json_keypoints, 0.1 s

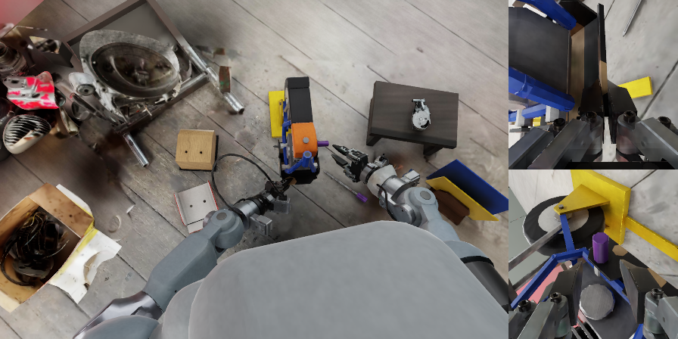R 357 -277 166, 75 40 -52, -61 11 -79, 34. L 307 -130 120, 41 -75 -52, -69 11 -71, 4. Camera 102 32 1203, 24 -5 -97, -22 -98 0
{"right": {"points": [266.7, -324.7, 228.4, 373.3, -279.6, 186.8, 340.7, -273.8, 144.4]}, "left": {"points": [258.0, -40.3, 182.5, 299.0, -128.7, 111.4, 315.7, -131.4, 128.5]}}

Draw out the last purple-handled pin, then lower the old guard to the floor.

{"right": {"points": [265.3, -323.6, 227.1, 371.7, -278.4, 185.2, 338.6, -272.7, 142.4]}, "left": {"points": [258.3, -40.3, 182.5, 300.7, -128.8, 112.7, 314.6, -131.1, 127.0]}}
